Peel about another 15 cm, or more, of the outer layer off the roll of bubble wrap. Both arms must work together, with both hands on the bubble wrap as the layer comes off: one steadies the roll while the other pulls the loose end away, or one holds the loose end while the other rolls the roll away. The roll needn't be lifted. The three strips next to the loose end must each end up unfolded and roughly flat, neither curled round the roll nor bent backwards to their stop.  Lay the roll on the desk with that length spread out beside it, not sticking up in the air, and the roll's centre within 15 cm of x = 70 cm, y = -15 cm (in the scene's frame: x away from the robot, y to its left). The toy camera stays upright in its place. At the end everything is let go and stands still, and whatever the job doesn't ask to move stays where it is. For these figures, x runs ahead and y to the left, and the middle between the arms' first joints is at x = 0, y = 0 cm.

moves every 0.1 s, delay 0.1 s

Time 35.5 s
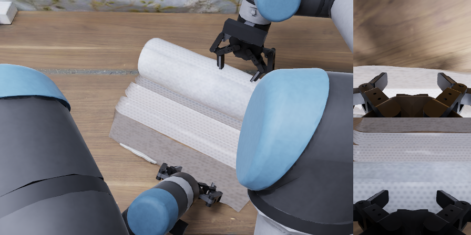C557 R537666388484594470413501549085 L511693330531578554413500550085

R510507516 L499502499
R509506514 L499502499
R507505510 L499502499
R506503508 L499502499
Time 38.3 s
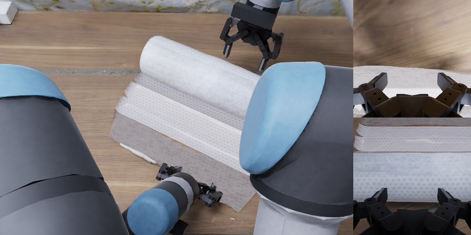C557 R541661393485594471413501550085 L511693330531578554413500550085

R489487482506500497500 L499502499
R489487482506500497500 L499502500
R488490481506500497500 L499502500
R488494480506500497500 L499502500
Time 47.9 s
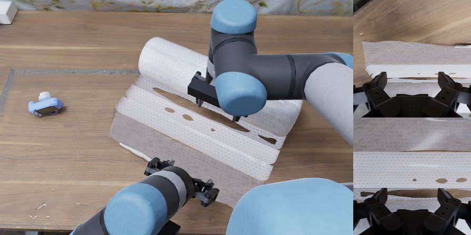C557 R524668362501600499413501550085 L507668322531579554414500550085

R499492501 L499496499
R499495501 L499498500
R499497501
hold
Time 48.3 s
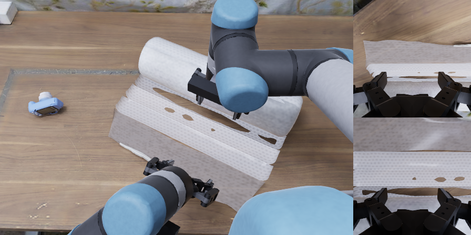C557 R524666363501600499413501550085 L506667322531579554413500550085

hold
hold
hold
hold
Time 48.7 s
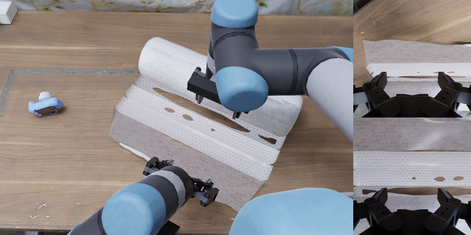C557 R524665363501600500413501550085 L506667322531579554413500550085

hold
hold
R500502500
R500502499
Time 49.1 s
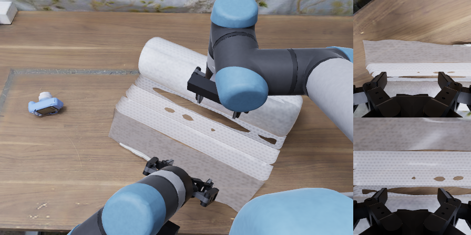C557 R524665363501600500413501550085 L506667322531579554413500550085

R500502499
hold
hold
hold
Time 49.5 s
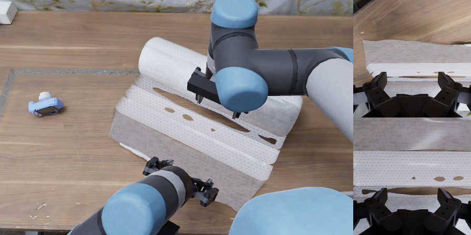C557 R524666363501600500413501550085 L506667322531579554413500550085

hold
hold
hold
hold
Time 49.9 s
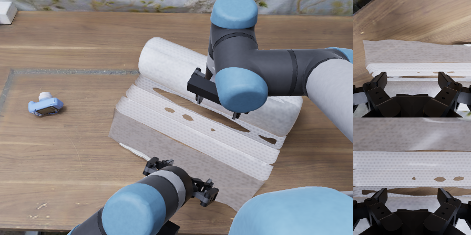C557 R524666363501600500413501550085 L506667322531578554413500550085

done
